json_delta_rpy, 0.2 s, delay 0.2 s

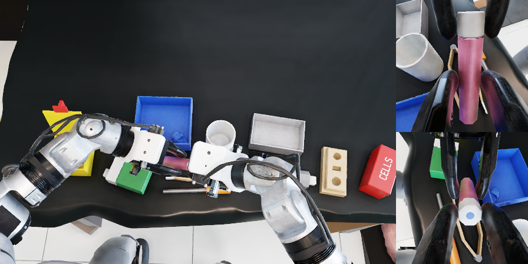R 271 -13 127, 14 73 -67, 99 -4 16, 20. L 279 25 95, 7 -80 -59, -98 5 -18, 20. Camera 91 -61 740, 37 9 -92, 24 -97 0

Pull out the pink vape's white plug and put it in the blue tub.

{"right": {"position": {"x": 23.1, "y": 13.4, "z": 1.5}, "rotation": {"roll": -2.4, "pitch": 0.3, "yaw": -2.7}, "grip": 0.10}, "left": {"position": {"x": 0.8, "y": 8.7, "z": 1.4}, "rotation": {"roll": 0.7, "pitch": 0.9, "yaw": 0.7}, "grip": 0.12}}
